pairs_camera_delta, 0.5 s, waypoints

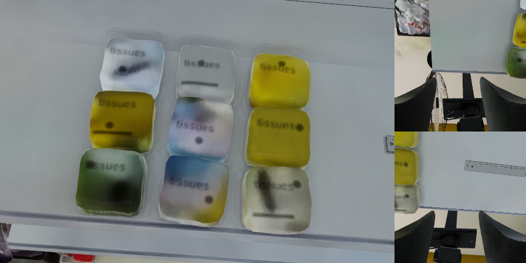R 338 -71 490, -5 -6 100, 100 1 5, 55. L -351 -99 464, -3 -8 100, 100 5 3, 56. Camera 705, 4 -39 -92

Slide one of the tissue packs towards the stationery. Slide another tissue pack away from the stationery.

R: position x=-124 y=-26 z=+143 rotation rx=+18.4 ry=+3.7 rz=+4.7 | L: position x=+151 y=+33 z=+134 rotation rx=+4.9 ry=+0.3 rz=+0.5 grip=-1
